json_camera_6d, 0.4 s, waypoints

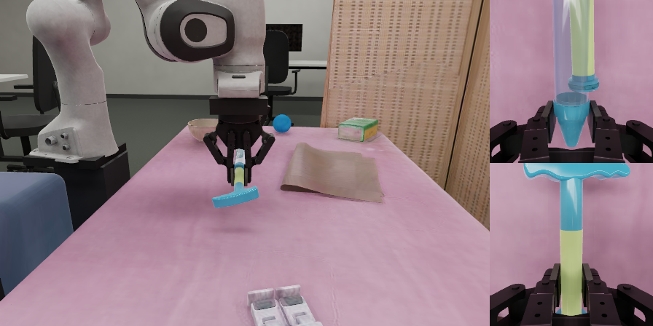R -10 23 676, 0 95 33, -100 0 -1, 17. L 0 -74 971, -1 95 32, -100 -2 3, 29. Camera 313, 0 -94 -33
{"right": {"position": [-0.010, 0.023, 0.676], "rotation": [0.005, 0.326, -0.945, -1.000, -0.001, -0.006], "gripper": 0.017}, "left": {"position": [0.000, -0.074, 0.971], "rotation": [-0.037, 0.324, -0.945, -0.999, -0.024, 0.031], "gripper": 0.029}}

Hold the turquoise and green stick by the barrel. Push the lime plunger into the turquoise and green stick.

{"right": {"position": [-0.011, 0.020, 0.684], "rotation": [0.007, 0.327, -0.945, -1.000, -0.001, -0.007], "gripper": 0.000}, "left": {"position": [0.000, -0.072, 0.969], "rotation": [-0.037, 0.325, -0.945, -0.999, -0.023, 0.032], "gripper": 0.000}}
